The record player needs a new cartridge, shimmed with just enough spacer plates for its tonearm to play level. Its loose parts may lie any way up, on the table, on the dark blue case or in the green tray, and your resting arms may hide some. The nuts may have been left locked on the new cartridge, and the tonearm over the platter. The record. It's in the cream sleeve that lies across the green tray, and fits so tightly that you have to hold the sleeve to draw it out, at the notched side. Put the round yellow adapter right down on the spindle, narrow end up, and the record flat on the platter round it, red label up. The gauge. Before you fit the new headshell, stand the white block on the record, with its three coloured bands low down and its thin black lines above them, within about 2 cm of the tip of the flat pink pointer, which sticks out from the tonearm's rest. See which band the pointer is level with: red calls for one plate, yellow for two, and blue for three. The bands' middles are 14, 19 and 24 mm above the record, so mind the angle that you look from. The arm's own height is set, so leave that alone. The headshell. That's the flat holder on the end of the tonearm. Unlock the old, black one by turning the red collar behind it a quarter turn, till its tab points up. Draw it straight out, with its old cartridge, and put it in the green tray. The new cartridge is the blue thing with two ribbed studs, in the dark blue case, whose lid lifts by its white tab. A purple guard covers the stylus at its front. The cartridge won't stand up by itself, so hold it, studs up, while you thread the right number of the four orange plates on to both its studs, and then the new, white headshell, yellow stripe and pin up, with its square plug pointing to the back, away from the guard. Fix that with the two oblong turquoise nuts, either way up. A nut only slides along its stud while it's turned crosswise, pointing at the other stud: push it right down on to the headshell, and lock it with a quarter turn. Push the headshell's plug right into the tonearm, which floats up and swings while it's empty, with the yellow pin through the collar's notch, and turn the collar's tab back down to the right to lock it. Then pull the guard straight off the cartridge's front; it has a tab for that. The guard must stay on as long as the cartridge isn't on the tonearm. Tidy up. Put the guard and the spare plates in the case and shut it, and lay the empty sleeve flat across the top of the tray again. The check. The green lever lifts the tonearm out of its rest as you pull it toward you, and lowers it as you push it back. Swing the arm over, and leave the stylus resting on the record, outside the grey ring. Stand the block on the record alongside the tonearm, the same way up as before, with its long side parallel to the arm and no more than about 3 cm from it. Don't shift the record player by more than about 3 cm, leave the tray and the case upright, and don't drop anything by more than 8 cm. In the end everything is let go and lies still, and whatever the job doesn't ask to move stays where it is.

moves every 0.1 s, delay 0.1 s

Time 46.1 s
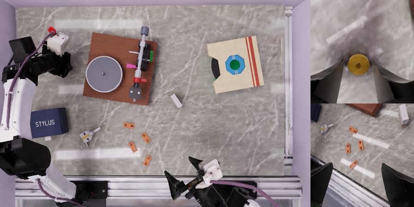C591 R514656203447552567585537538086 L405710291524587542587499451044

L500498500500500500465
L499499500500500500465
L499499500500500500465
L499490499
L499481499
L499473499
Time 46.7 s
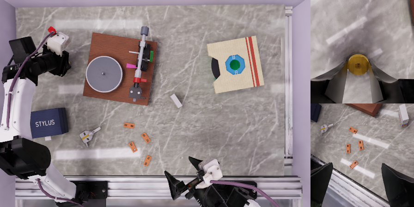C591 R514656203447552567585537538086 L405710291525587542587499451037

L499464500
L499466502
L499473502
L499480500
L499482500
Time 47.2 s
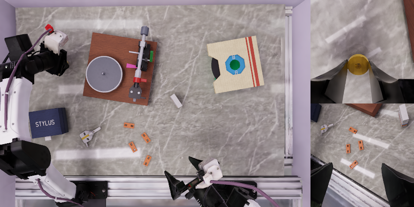C591 R514656203447552567585537538086 L405706290525588540587498451037

L499481502
L498480503503500501490
L498481504503500501490
L499484503503500501490
L499489502
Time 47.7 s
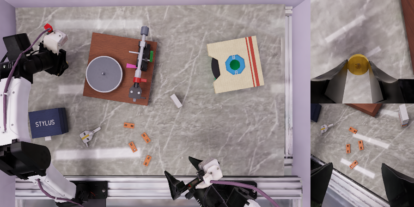C591 R514656203447552567585537538086 L405703291525588541587498451037

L499495500
hold
L500505499
L500505499
L500505499
L500505499
L500505499
L499505499
L499505499
L500505499
R499499500498501504467 L509496491501500496490
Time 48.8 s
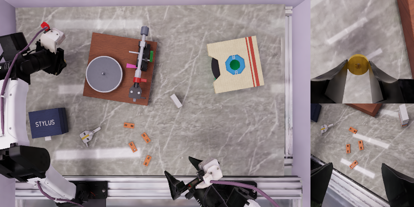C591 R514656203447552567585537538086 L405700291525587543587500451037

R499498500496502509467 L518486484502501492490
R498497499495503513475 L527476477503501488490
R498496500496503512500 L523470487506501490490
R495492500496503514500 L526463490509501488490
R492490501495504516500 L530466488509502487490
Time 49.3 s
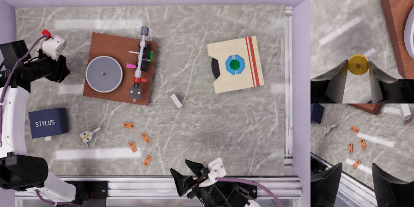C591 R514657203445551566583544535053 L410697284531585542587492451037

R493492502494504518500 L536470480507502485490
R493491501494505519500 L540470477507503483490
R493490501494505520500 L542468478508503482490
R492488500494504521500 L542468479509503482490
R492488501494504521500 L542470478508503482490
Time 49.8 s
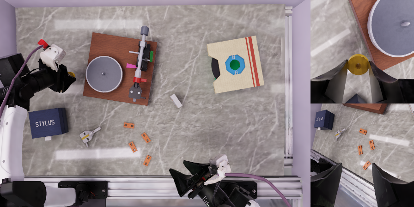C591 R514656203441547566576559526053 L420687275544577547584482449037

R492488501494504521500 L542472478508503481490
R492487501494504521500 L542473478508503481490
R492487501494504521500 L542473477508503480490
R492486502494505521500 L542473477508503480490
R492486502494505521500 L542473477508503480490
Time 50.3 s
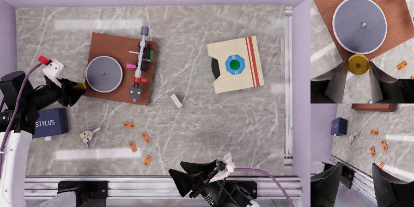C591 R513655203436540566564575517053 L433679264558564551579470447037

R493486502494504521500 L542474477508504481490
R493486501494504521500 L542474477508504481490
R494486502495504521500 L541474477507504481490
R494485501495505521500 L540474476507503480490
R494485501495505521500 L540473476507503480490
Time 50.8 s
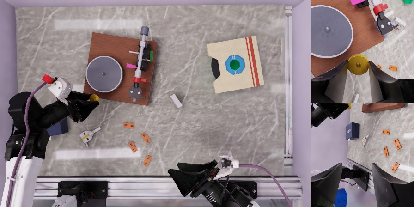C591 R512654203433532567549587507053 L447671253570547553571459443037

R494485501494505521500 L539474476508503480490
R495484502495505521500 L539472477508504480490
R495485502495505521500 L538472477508503481490
R496484502495505521500 L537471478508503481490
R496484502495506521500 L537472477508503481490
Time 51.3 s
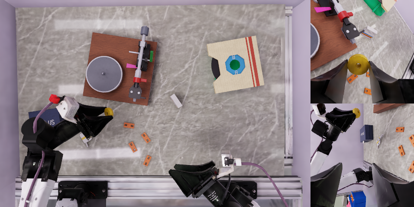C591 R511652203431523569530595497053 L460664242580528554559448438037

R496484502495506521500 L536471477508502481490
R496484502495506521500 L534473478507501481490
R492485510495506519500 L533473479507499481490
R487486516496506518500 L532473480508498481490
R483487521497505516500 L531474481508497481490
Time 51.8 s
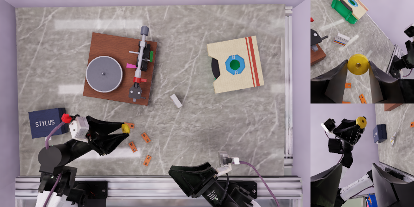C591 R509650203431516571511599489053 L475657229587508548543441432037

R486491516498504512500 L530475481508496480490
R494488511500503510500 L529475482508495480490
R500485505502502509500 L526476483507494480490
R502483504503502508500 L517478492506493483490
R502488503502502506500 L512479496506492484490
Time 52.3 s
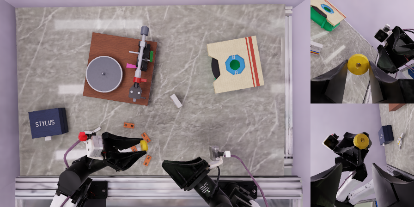C591 R504651207432513572503599484053 L490652216589487544527438427037

R502492503502502504500 L509483499505492486490
R502494503501502503500 L511489497504494488490
R502497502 L509492497503495489490
R501498501 L506492499503494490490
L504492500503494491490
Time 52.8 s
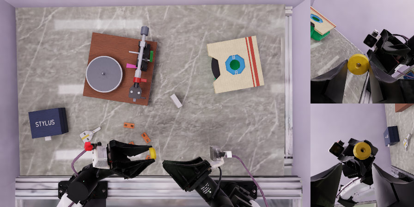C591 R504648208433510573499599486053 L495649213586476545522438425037

L504492500503495492490
L504493500502495493490
L504495500502496493490
L503497500501496494490
L500498502501496495490
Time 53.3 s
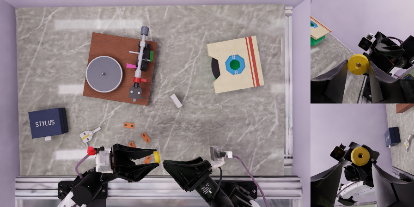C591 R505648208433509574499599486053 L497647211585471545519439423037

L498499503500496496490
L497498503500496496490
L498500503500496497490
L498501503500497497490
L498501503500497498490
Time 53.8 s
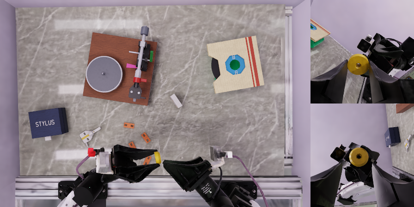C591 R505648208433509574499599486053 L497647211583468545519439423037

L499501503500497498490
L499499502
hold
hold
hold
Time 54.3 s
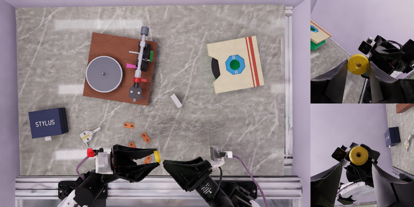C591 R505648208433510574499599486053 L497647211581466548520438424037

hold
L501502500
L501502500
L501502500
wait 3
R496501504
R493501507501500499500
R492501507
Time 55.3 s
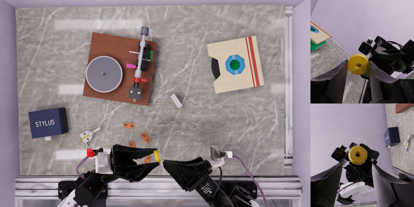C591 R504649208433510574499599486053 L497647212581466548520438424037

R491497508
R492491508503500502500
R492485508504500503500
R492485507504499503500
R491483507504499503500 L501500497
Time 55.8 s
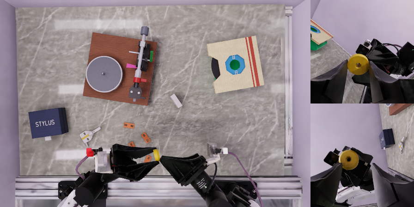C591 R502653210434514574502599483053 L497647212580467550521438425037

R490483508504499503500 L501500497
R490483508504499503500 L502500496500503501490
R491483506504499503500 L502499494501504501490
R493484504503498503500 L503498493501504500490
R494485502503498502500 L502496495
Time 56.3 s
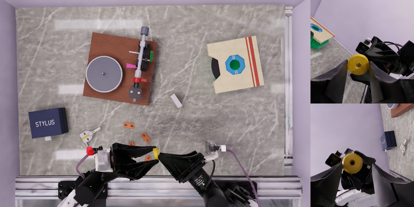C591 R501653213435513575501599484053 L497648213581469549522438425037

R495485501503498502500 L499494499
R496485501503499502500 L497493504501497497490
R496484501503499502500 L496494506500496498490
R497485501503499502500 L496495506500496498490
R498489501 L496496506500496499490
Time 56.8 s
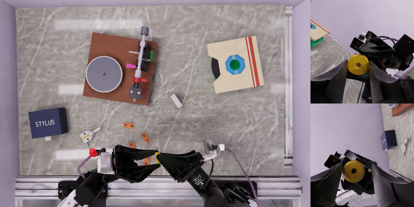C591 R500651213434512574501599485053 L498648210583468545518439423037

R499495501 L497498506499497499490
L498499505499497499490
L498500504
R500498500 L499500503
R500497500 L499500502
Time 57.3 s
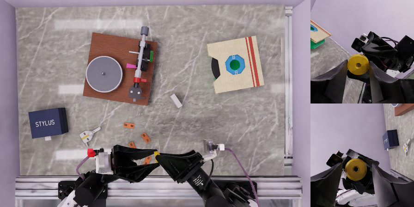C591 R499650213433511573501599486053 L497647211582467547519438424037

R500498500
R500498500
hold
hold
hold
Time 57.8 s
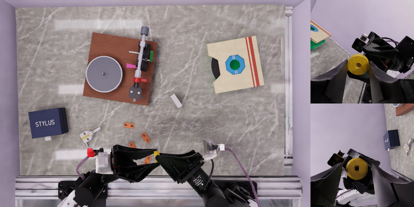C591 R499649213433511574501599486053 L497647211581467548519438424037

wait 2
R502500500
R503500499499500501500
R503500499499500501460
R503500499499500501460
R503501499499500501460
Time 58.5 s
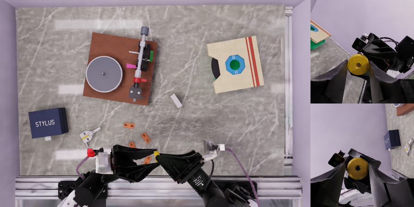C591 R499649213433510573500599486037 L497647211581467548519438424037

R503500500499500501464
R503501500499500501464
R503501500499500501464
R503501500
R503501500
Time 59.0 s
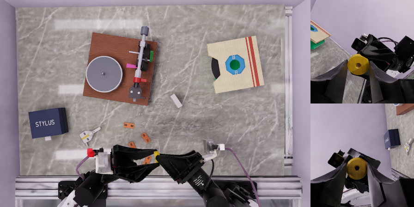C591 R499649213432510573500599486037 L497647211582467547519438424037

R502501500
R502501501
R502501501 L500502501
R501501501 L500502501
R501501502 L500501502
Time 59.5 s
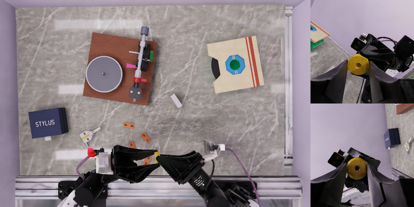C591 R500649212432511573500599486037 L497647210582467546518438424037

R501501502 L499501502
R501500502 L499501502
R501500502 L499501502
R501500502 L499501502
L499501502
hold
L499500502501499500514
L499500502501499500510
L499500502501499500509
R498502498
R495505494500497498490 L501499497
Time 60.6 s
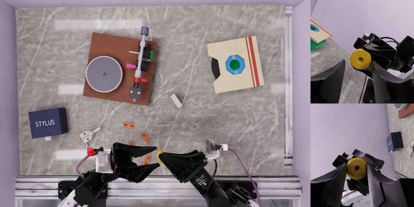C591 R501648214435508576497599486037 L497647212581468548520438424046

R494506494499497498490 L501499496
R495506495500497498490 L494502492
R496505496500497498490 L488506490
R496505497500498498490 L484508487
R496504497 L484506487
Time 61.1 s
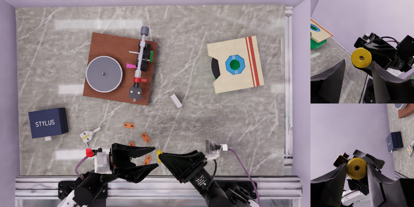C591 R501649214435509575497599486037 L494649211581468550522438425046

R497503498 L487503487
R499501498 L490504488
L492506488499503500500
L493505488498503500500
L493505489498503500500
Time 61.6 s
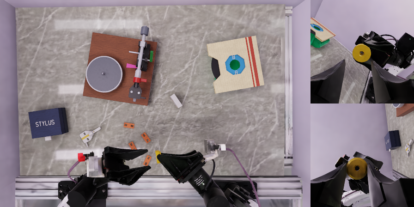C591 R500650213434510574499599486037 L490649209580466550522440423046

L493506490498503500500
L496509493497503501500
L499510494496504502500
L500508494496504502500
L501507494496504501500
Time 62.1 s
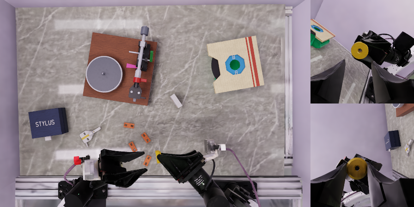C591 R500650213434510574499599486037 L488649207579464550522440423046

L501507495496504501500
L502508495496503502500
L502508496496503502500
L501507497497502501500
L500504499
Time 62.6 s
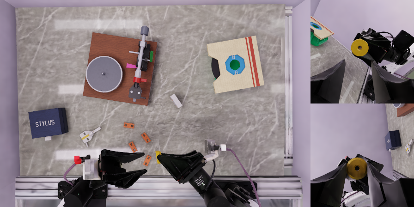C591 R500649213434510574499599486037 L488650206581466548520439424046

L501502500
L501500500
L500498501
L500497501
L499497501
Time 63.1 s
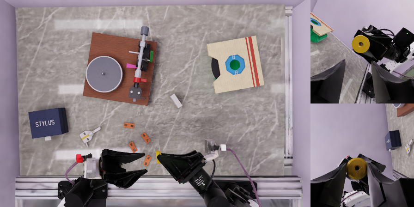C591 R500649213434510574499599486037 L488652206582468548520437425046

L500497500
L499496500
L499496500
L499497500
L500497500
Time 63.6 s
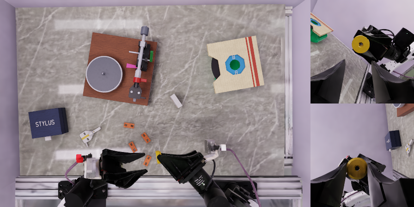C591 R500649213434510574499599486037 L488651206582467548519437424046

L500498500
hold
hold
R489494509503499493490 L487503501498498507500
R478488517507499486490 L475507502495496514500
R478487517507499486490 L476507502495496513500
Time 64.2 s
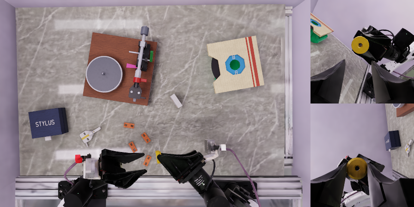C591 R500649213434511574501599487037 L486650206581468549521438424046

R474480521511498484490 L476516502491496518500
R474485522512498481490 L479531507484497524500
R479484520510499484490 L484535508483497522500
R475486524511498482490 L477528504485496522500
R475491525511498480490 L476527500485498523500
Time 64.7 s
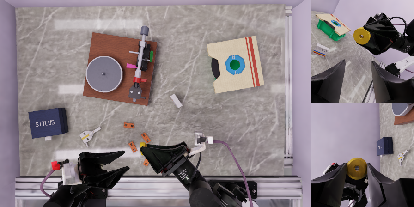C591 R489645221434515573519598497037 L474649208579480558538441429046

R479493522509498483490 L480526501485499520500
R476495525510497481490 L474522500486497520500
R476498526511497479490 L474523496486499520500
R479496524510497483490 L478519495489499517500
R477499526511496482490 L474516496490498518500
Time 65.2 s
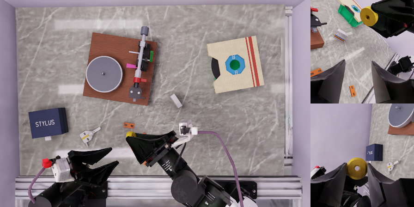C591 R479643229435521573539592509037 L463654211575505566557443440046

R477504528511496480490 L474519494488499519500
R481501525509497483490 L478516494489500516500
R478503528510496482490 L473515496489498517500
R479508528510495480490 L473517493488499518500
R482504525509496483490 L479513492490500515500
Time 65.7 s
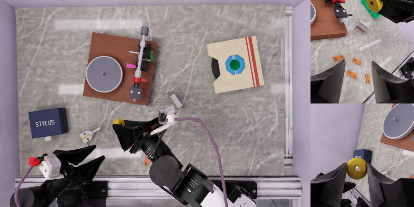C591 R470646238436526572556581520037 L452657213566525571572450451046

R480509528510496481490 L474512494490499516500
R481514529510495479490 L473514492490499517500
R484508526509496483490 L477511493491499515500
R483513529510495482490 L473511495491498516500
R485518529510494480490 L470513494490497518500
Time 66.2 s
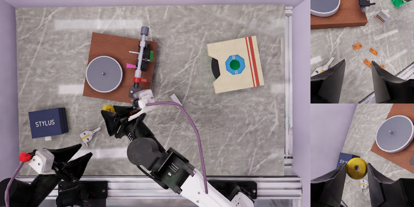C591 R462651248438533571570563533037 L440660214555545571583461460046

R486513526509495484490 L474509495491497516500
R486518528509494482490 L470509496491496517500
R487523528509493480490 L468510495490495518500
R488516525509494484490 L472508495491496516500
R489521527509493483490 L468508496491495517500
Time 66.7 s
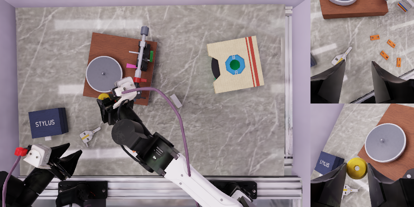C591 R455658256439537570577546543037 L431663215542558570591474468046

R492528526509493481490 L467509496490495518500
R492520524508494484490 L470507496491495516500
R493525526509493482490 L467506497491494518500
R494529525509492481490 L465507497491494519500
R495523523509493484490 L469505496491495516500
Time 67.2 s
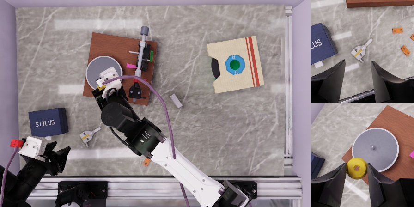C591 R451670265441544568580524554037 L418666217523572566597490477046

R496526523508493484490 L478502495494496512500
R498526521507493485490 L488500494496498507500
R496521522507494487490 L495499493497499504500
R496518520506494489490 L498498494497500502500
R499512515504496492490 L499498494
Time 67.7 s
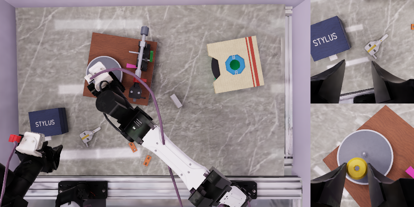C591 R449680271443548567578507562037 L413667217514576564598498480046

R497507514503497495490 L500497494
R496502513502499497490 L500498495
R494500514 L500499497
R495501513 L500500498
R498504512
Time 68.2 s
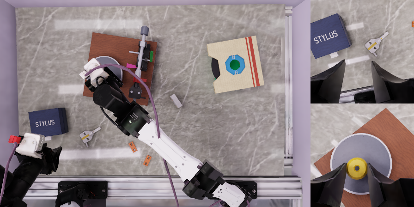C591 R446683275443548566576502565037 L413667215513577562598499480046

R498505511500500498490
R498505512
R499504510
R501502508
R502501505
